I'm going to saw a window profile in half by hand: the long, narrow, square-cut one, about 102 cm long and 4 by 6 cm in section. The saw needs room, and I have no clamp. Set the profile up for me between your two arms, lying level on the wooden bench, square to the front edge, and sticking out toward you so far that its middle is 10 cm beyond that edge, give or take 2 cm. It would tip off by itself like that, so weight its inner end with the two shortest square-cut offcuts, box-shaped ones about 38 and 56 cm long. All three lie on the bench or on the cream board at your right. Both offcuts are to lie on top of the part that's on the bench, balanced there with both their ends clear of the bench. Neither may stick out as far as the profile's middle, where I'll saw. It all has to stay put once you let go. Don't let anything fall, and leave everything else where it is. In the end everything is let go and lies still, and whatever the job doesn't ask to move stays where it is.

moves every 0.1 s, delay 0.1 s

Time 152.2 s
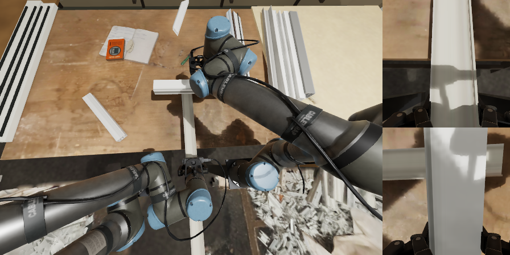C573 R520650352500600500494500600063 L503674252497591540600500507058

R496500500 L501503499
hold
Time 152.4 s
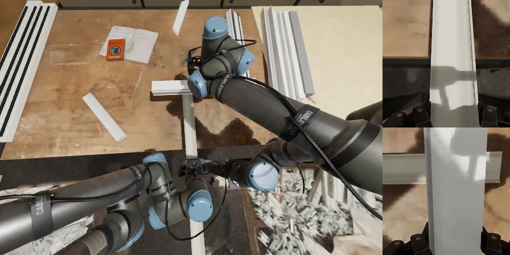C573 R519650352500600500493500600063 L504674252497591540600500507058

hold
hold
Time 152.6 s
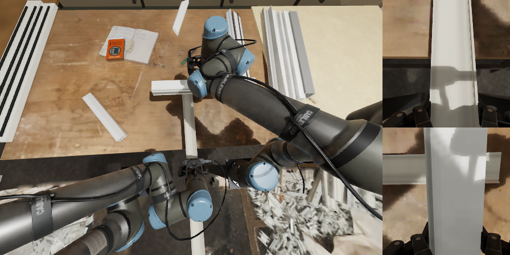C573 R519650352500600500493500600063 L503675252497591540600500507058

hold
R494505502 L500507499
R488509506 L501514496
R474517513 L501519495500501500490
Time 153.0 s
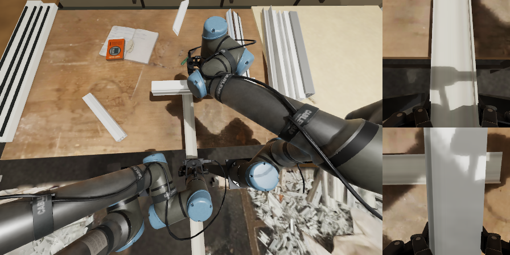C573 R517651353500600500493500600063 L503677251497591541600500507058

R465522517 L501519497
R459528519 L500517499
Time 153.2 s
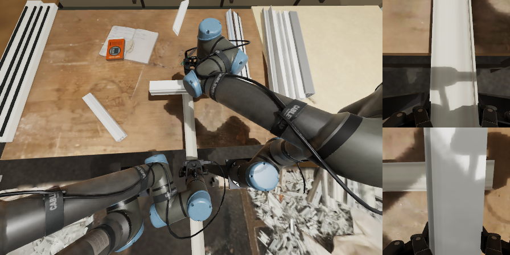C573 R512655356500600500493500600063 L504680251498591541600499506058

R460530519 L500515499
R466531516 L500511499
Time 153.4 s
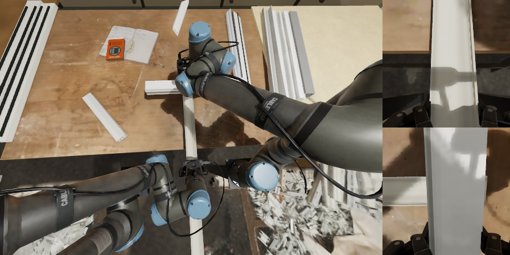C573 R504661360500600500493500600063 L504683251498591541600499506058

R471530513 L500509499
R482527508 L500505499
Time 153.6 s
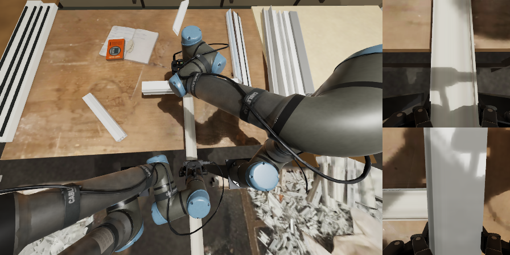C573 R499666362500600500493500600063 L504684251498591541600500506058

R487524506 L500502500
R494518503
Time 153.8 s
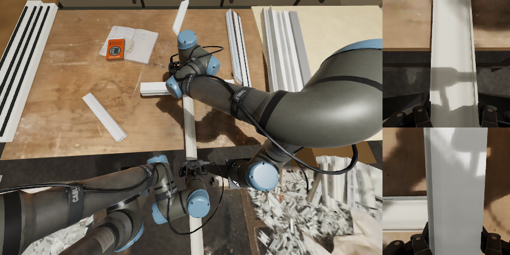C573 R497670363500600500493500600063 L504685251498591541600500506058

R497515500
R500508499
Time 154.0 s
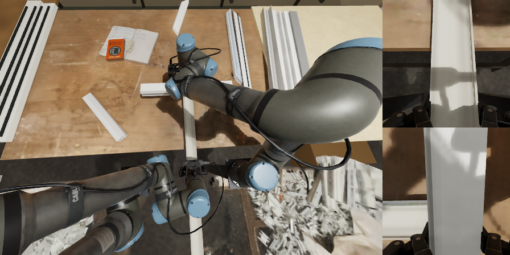C573 R496673364500600500493500600063 L504685251498591541600500506058

R500504499
hold
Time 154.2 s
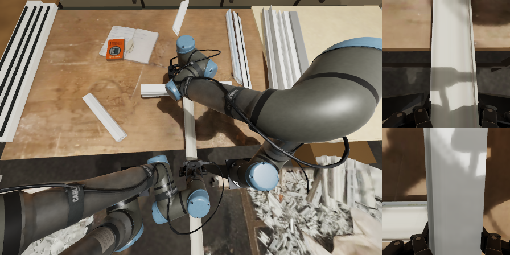C573 R496674364500600500493500600063 L504685251498591541600500506058

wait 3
R501504499 L500503499
R502508499 L500504499
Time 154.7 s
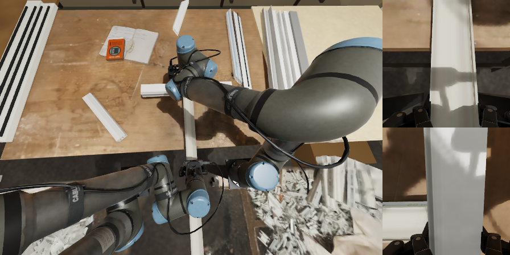C573 R496674364500600500493500600063 L504685251498591541600500506058

R502510500 L500505499
R501510500 L500503500
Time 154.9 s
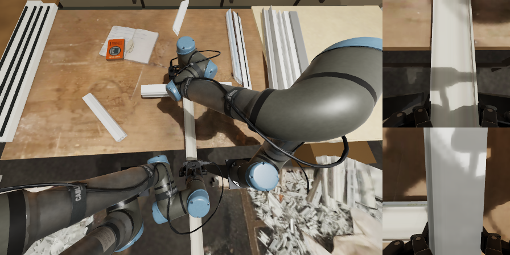C573 R496676364500600500493500600063 L504686251498591541600500506058

R501508500
R501506499
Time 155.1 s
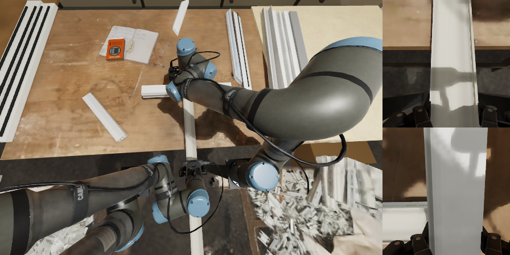C573 R496677364500600500493500600063 L504686251498591541600500506058

R501503500499501500519 L500500500500500500530
R501502500499501499519 L500500500500500500530
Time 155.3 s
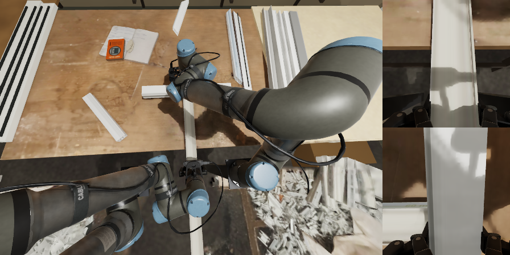C573 R496678364500600500493500600063 L504686251498591541600500506058

R501501500500500499519 L500500500500500500530
R501501500500500500513 L500500500500500501522
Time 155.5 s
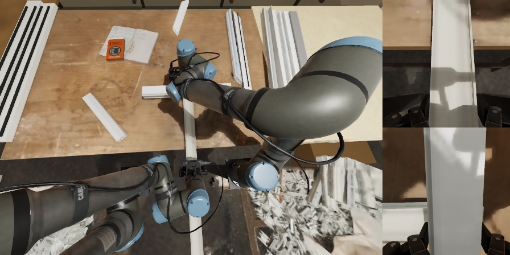C573 R496678364500600500494500600075 L504686251498591541600499506072

L500500500500500501510
hold
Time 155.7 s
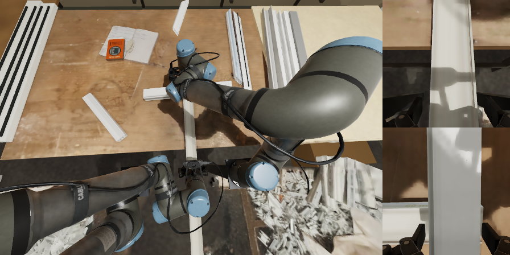C573 R496678364500600500494500600082 L504686251497591541600500506088

hold
hold
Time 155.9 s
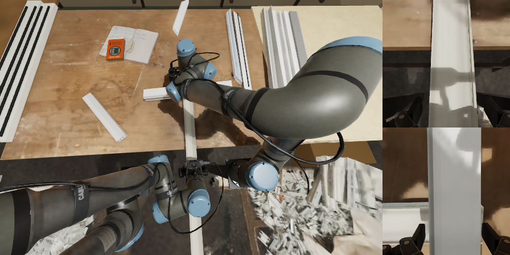C573 R496678364500600500494500600082 L504686251497591541600500506088

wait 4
R500492500 L500490500
R500484500 L500480500
R500467500 L497459502
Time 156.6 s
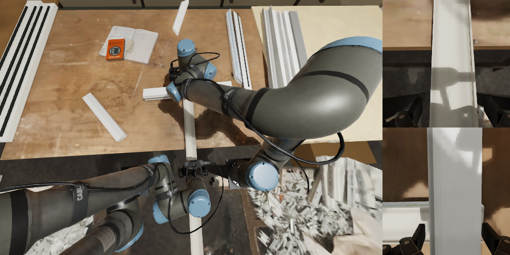C573 R496676364500600499494501600082 L504683251497591541600501506088

R500456501 L493446505499499499500
R505441500 L480439514498496499500
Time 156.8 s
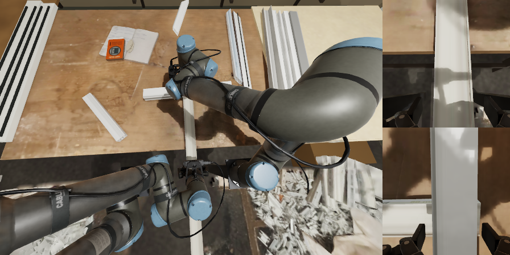C573 R496669364500600499494501600082 L502674251497591541600501506088

R511434500 L470442521497493499500
R530435497 L453458533496490499500
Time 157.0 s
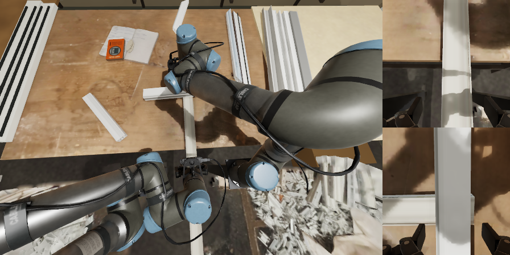C573 R498658363500600499494501600082 L497664255495592539599500511088

R544443495 L444470539495489499500
R563459493 L434488544494487499500
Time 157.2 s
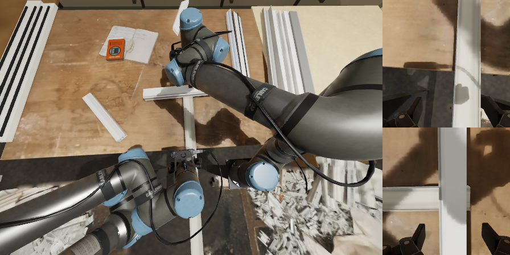C573 R505647363500600499494501600082 L487657262494593535598500517088

R571470492 L434494544494487498500
R578478491 L432500544493485497500
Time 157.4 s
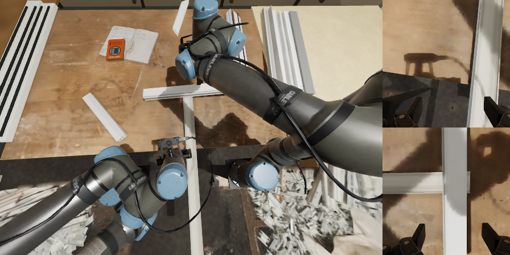C573 R518641361500600499494501600082 L475656270491595531597500526088

R578479490 L432499543492485497500
R579481490 L430499539489483496500
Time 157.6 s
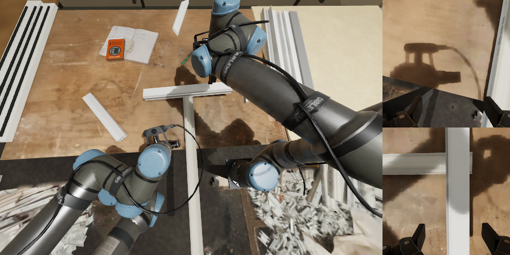C573 R532637360500600499494501600082 L463656278491596525594500535088

R579481490 L429498536488483495500
R571482491 L428497535490486495500
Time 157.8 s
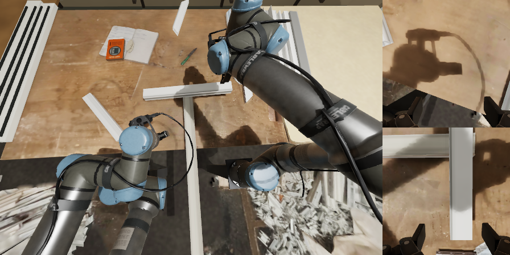C573 R543635359500600499494501600082 L453656283491598519591500542088

R563484492 L427499535493489496500
R545489494 L427500535495492496500
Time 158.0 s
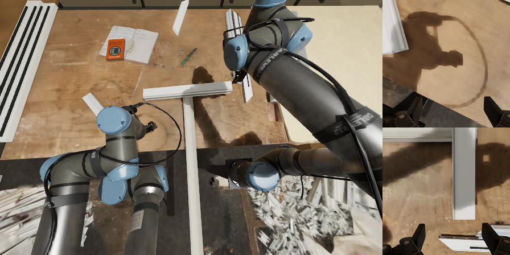C573 R559631357500600499494500600082 L436655291493599511586501551088

R532492496 L427499535496492497500
R514496498 L427499535497493497500
